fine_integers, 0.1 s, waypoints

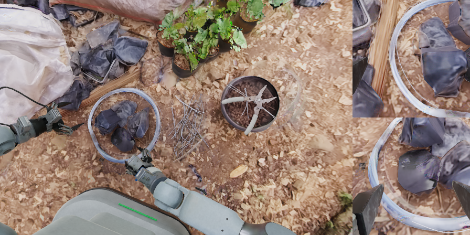R 225 117 138, 20 67 -72, 96 -29 0, 74. L 304 386 166, 61 -42 -67, -58 -82 0, 101. Camera 320 -53 1190, 11 5 -99, 37 -93 0
22489,11684,13818,-20551,-15228,-8361,7408,30436,38638,16601,25446,-8084,11295,10114

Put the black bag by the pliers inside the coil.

done
